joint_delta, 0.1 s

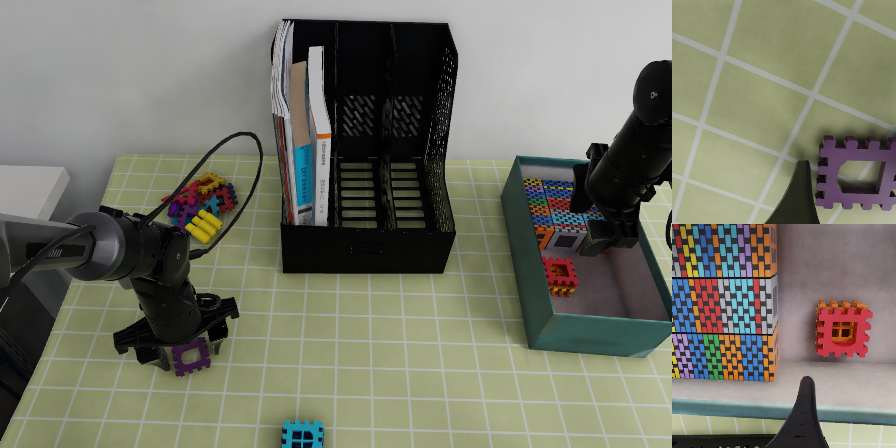R joints 1 102 -79 0 67 95, 362 -294 138, 8 0 -100, -99 7 -8, 62. L joints -19 100 -43 -2 39 -39, 241 221 14, -2 1 -100, 37 -93 -2, 57. Camera -55 34 629, 65 -1 -76, 1 -100 1

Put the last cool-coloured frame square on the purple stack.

R500500500500500500501 L503504501501499507499
